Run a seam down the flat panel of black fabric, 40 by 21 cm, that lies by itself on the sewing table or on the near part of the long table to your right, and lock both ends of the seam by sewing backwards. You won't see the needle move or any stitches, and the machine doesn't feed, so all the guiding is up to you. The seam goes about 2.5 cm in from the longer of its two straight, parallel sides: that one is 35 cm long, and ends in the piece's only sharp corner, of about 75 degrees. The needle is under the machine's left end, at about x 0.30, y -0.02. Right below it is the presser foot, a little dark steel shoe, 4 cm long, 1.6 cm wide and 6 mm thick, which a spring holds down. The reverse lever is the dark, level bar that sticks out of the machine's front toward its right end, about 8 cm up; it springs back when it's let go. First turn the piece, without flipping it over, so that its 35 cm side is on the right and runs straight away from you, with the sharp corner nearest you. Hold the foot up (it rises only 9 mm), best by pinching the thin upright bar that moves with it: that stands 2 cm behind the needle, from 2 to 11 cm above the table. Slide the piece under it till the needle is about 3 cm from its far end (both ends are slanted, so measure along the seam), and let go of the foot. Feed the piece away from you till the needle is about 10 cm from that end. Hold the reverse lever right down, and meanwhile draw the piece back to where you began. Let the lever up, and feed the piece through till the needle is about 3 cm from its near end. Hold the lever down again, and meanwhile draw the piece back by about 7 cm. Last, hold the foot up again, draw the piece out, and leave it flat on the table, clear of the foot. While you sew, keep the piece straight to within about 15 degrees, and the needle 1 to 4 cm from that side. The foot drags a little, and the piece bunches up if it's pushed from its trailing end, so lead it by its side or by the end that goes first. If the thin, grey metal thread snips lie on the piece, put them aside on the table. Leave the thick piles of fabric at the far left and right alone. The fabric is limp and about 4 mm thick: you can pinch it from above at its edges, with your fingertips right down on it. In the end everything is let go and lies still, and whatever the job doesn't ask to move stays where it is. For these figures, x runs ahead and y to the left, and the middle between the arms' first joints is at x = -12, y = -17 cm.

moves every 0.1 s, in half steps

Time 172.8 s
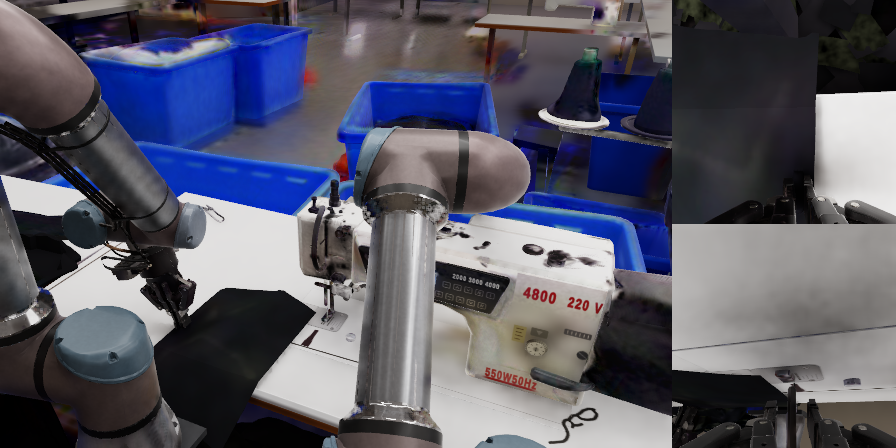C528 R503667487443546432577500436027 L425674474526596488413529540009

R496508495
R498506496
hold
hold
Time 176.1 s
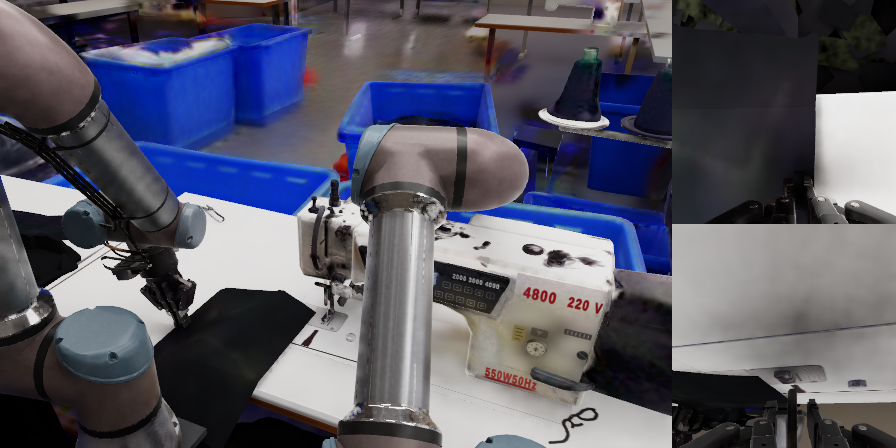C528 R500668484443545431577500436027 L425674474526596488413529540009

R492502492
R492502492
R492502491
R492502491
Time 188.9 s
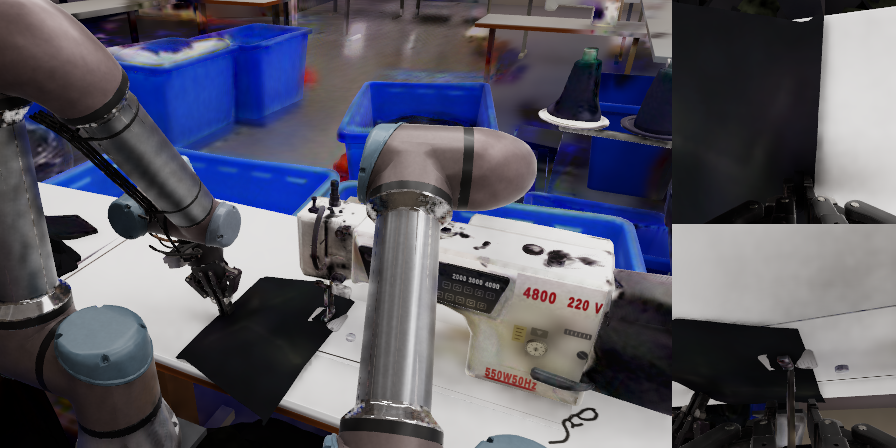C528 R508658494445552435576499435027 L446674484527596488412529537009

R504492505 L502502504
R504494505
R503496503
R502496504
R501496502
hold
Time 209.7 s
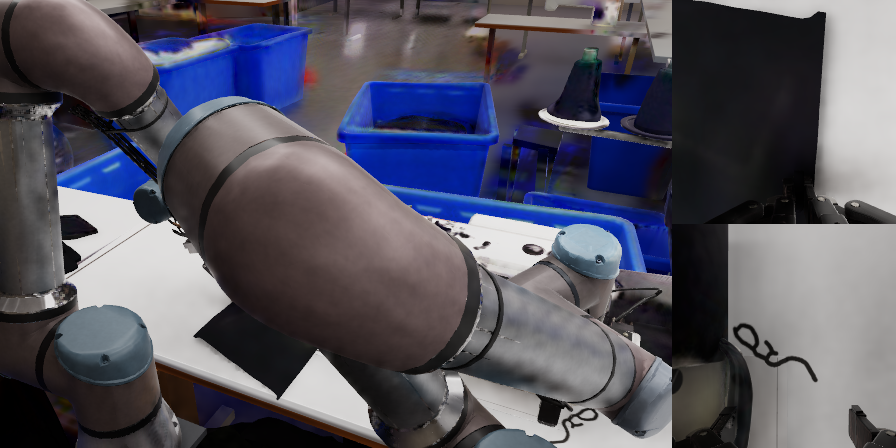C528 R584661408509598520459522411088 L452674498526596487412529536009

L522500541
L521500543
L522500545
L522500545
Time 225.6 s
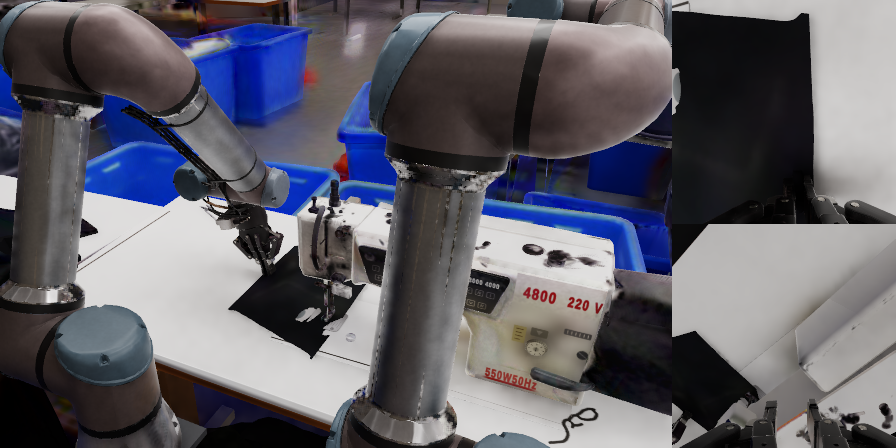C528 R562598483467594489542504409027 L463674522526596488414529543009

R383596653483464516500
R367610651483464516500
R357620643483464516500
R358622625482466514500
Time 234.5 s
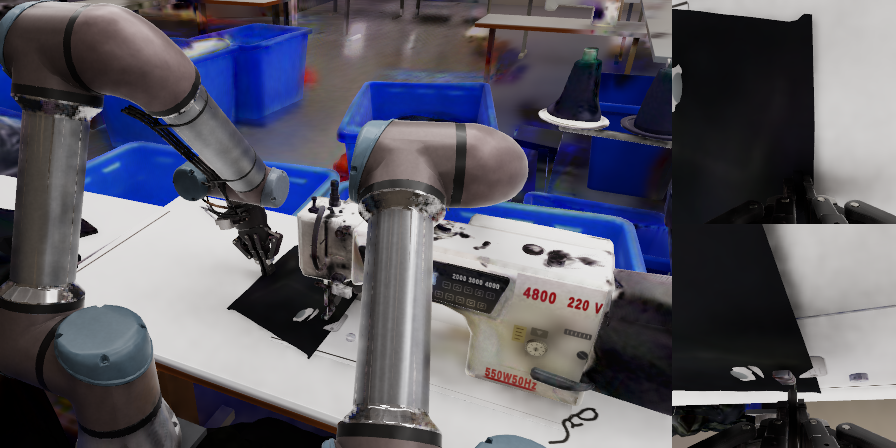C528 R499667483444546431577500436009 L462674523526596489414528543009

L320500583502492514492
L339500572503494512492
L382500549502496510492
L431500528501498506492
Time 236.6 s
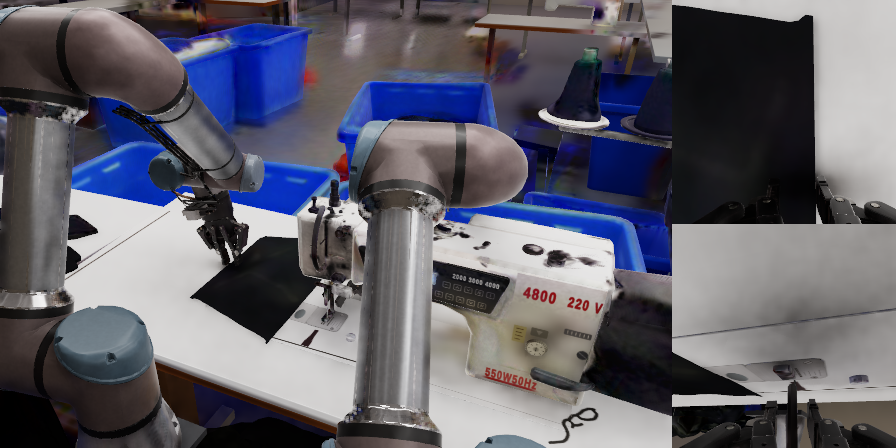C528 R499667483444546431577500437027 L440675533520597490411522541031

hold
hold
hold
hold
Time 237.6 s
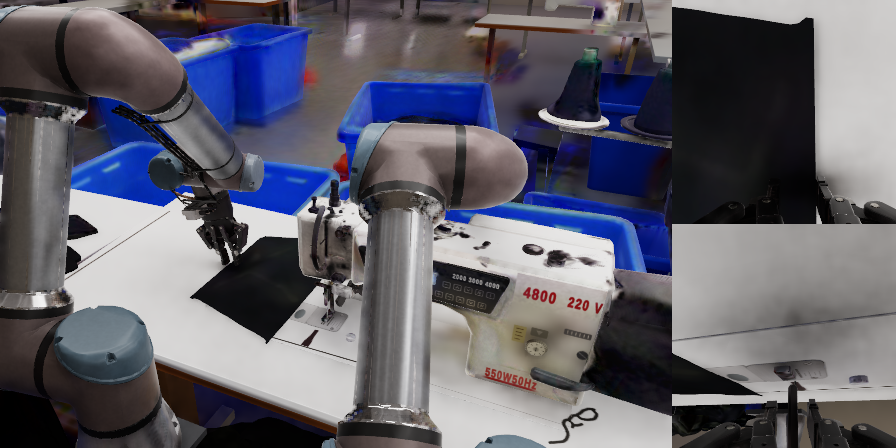C528 R500667484444546431577499437027 L440674532520597490411522541031

R526488530 L493474505
R526490530 L493476505
R540460548508502492500 L486444508
R554430564516504487500 L479414511
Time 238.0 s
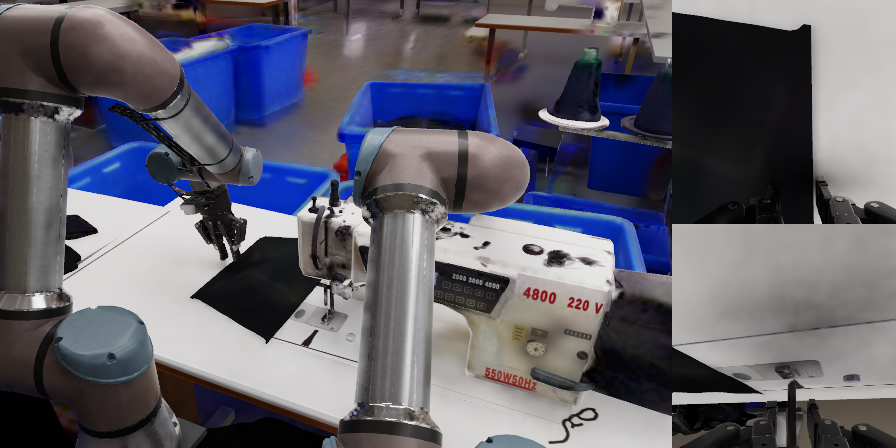C528 R503665488444546432577499436027 L439670533520597490411522541031

R548434555516504487500 L481420511
R535444541513504490500 L484438509
R522462525508502494500 L490462507
R512480512 L495480504
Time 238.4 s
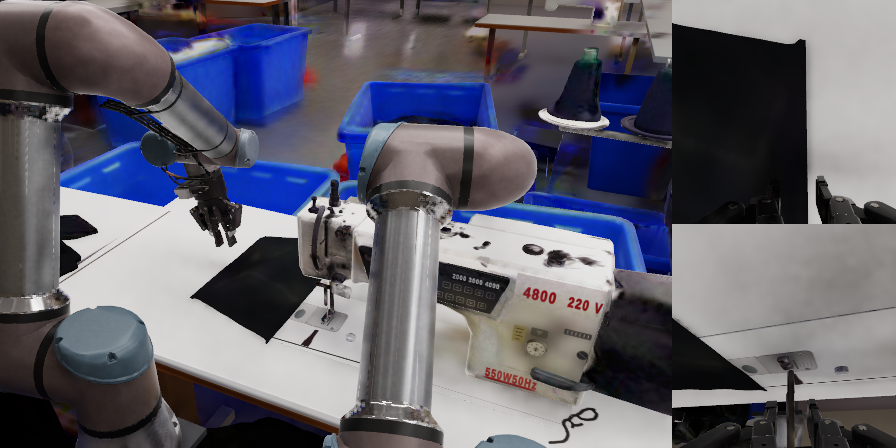C528 R508658494445553435576500435027 L437662534520597490411522541031

R505488507 L497490503
R503494503 L499496503
R501496502
hold
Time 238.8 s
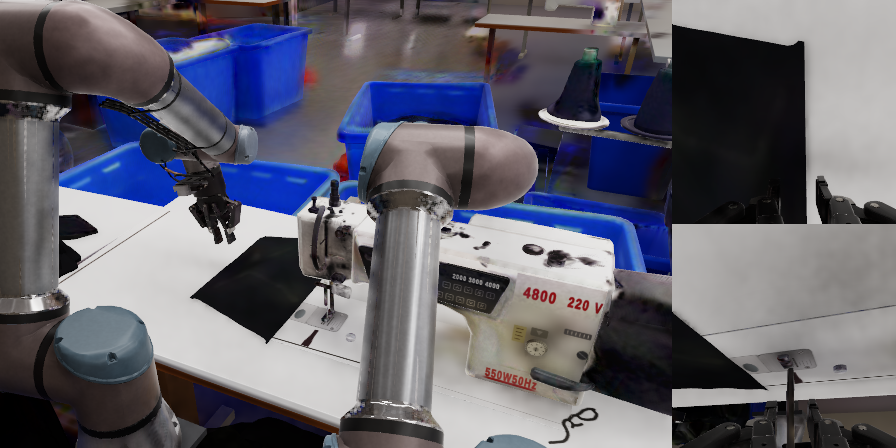C528 R509657494445553435576500435027 L437661534520597490411522541031

L500504500
L502504499
L502504499
L501504497
L501504497
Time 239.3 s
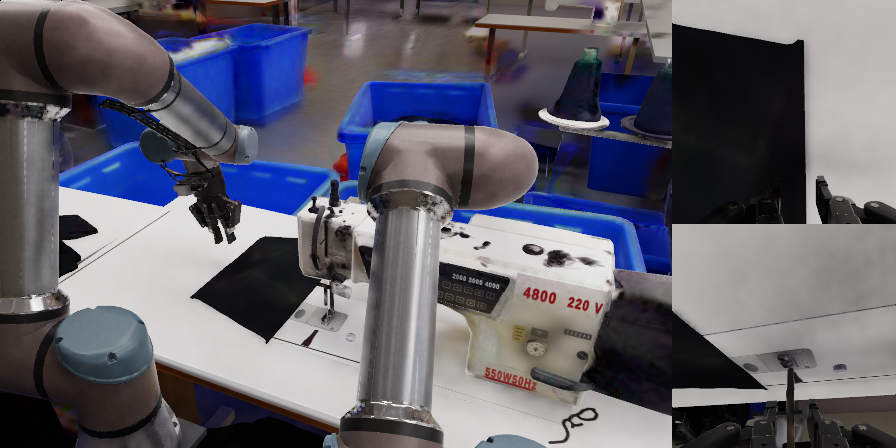C528 R509657494445553436576500435027 L437661534520597491411522541031

L501504497
hold
hold
hold
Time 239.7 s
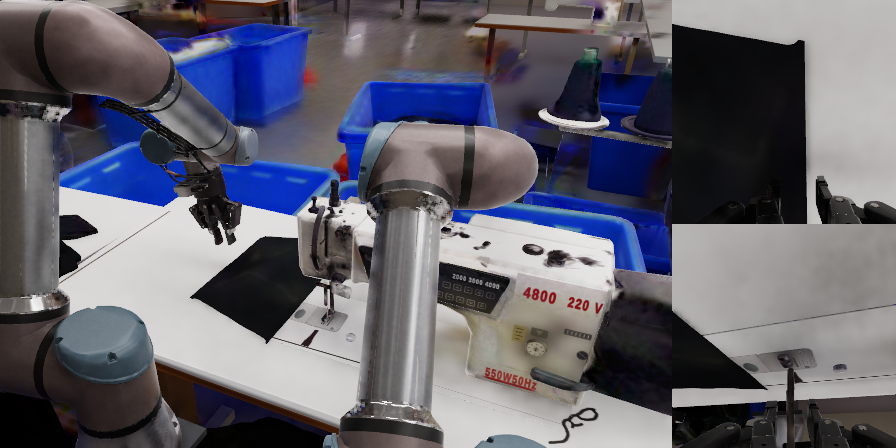C528 R509657494445553435576500435027 L437662534520597490411522541031

hold
hold
hold
hold
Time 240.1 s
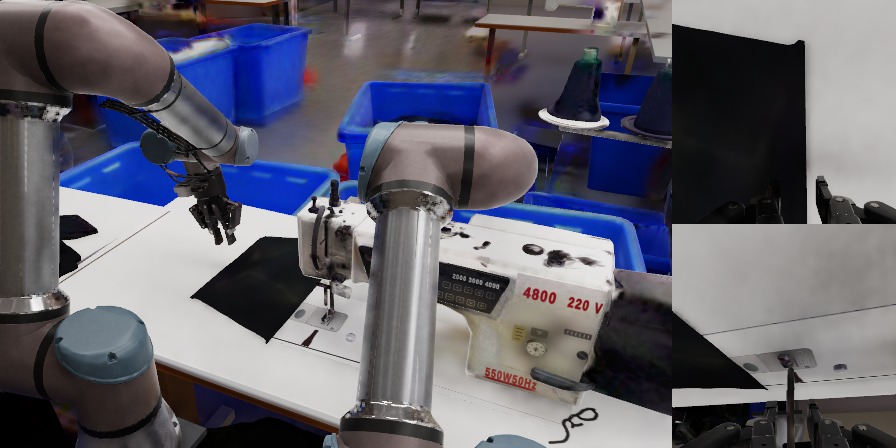C528 R508657494445553435576500435027 L437662534520597490411522541031

hold
hold
hold
hold
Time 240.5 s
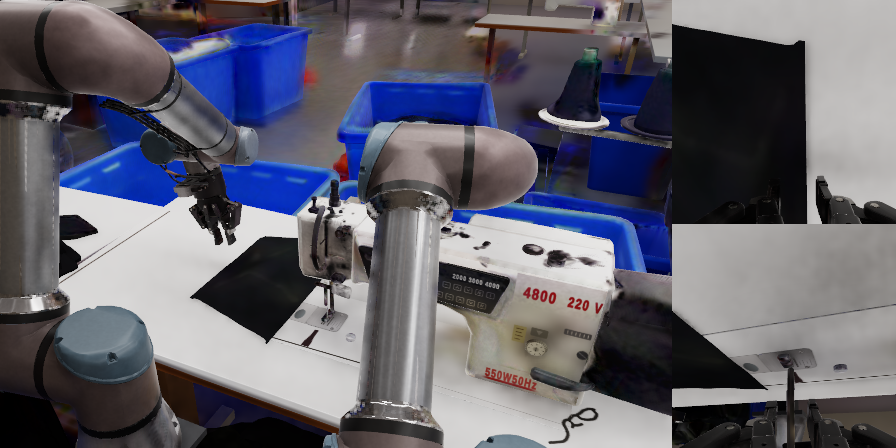C528 R508657494445553435576500435027 L437662534520597490411522541031

hold
hold
hold
hold
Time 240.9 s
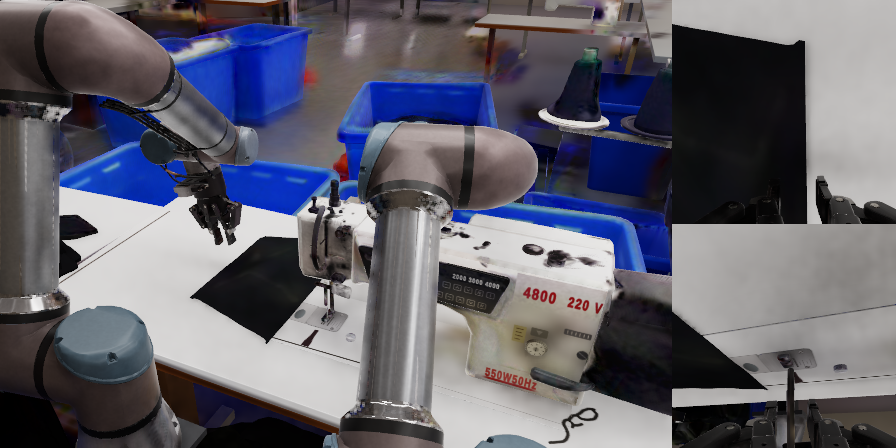C528 R508657494445553435576500435027 L437662534520597490411522541031

done
